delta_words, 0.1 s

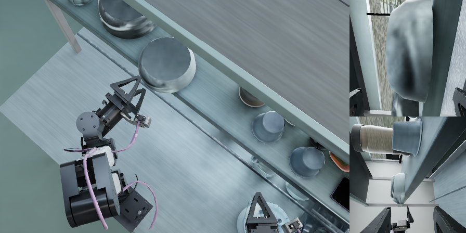R 206 839 54, 0 11 99, 13 99 -11, 40. L -100 852 364, 68 -6 73, 5 100 3, 89. Camera 1305, 0 95 31, 100 0 0

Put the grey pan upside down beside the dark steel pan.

R right 0 close 1 L left 3 near 12 cw 1 open 1
